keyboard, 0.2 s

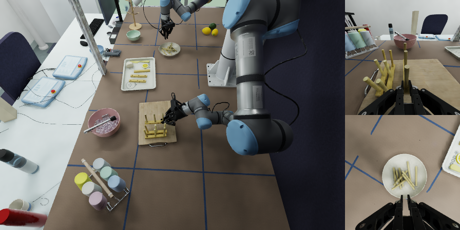R -65 907 1476, 0 100 0, -88 0 -47, 16. L -70 956 615, -80 60 -6, -7 0 100, 18. Camera 1015, -1 82 57, 100 1 0

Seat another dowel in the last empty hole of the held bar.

R> x1 L> f9 x18
